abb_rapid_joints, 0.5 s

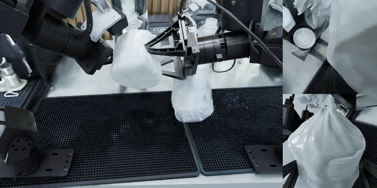R joints 53 61 27 20 -33 50, 128 16 216, 5 98 -20, 52 -19 -83, 97. L joints -59 42 41 -39 -14 4, 164 116 197, 59 -50 -64, -76 -61 -22, 0. Camera -237 51 427, 76 -1 -65, -2 -100 0
T_ROB_R: MoveAbsJ [53.0,61.1,27.2,20.0,-33.3,50.1], vmax, fine, tool0;
T_ROB_R: g_MoveTo 96.6;
T_ROB_L: MoveAbsJ [-59.2,42.0,40.6,-39.3,-14.4,4.3], vmax, fine, tool0;
T_ROB_L: g_MoveTo 0.0;

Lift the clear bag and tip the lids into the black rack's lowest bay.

T_ROB_R: MoveAbsJ [44.2,71.0,38.8,15.6,-51.7,62.6], vmax, fine, tool0;
T_ROB_R: g_MoveTo 95.0;
T_ROB_L: MoveAbsJ [-65.8,45.8,48.4,-45.8,-25.3,-16.6], vmax, fine, tool0;
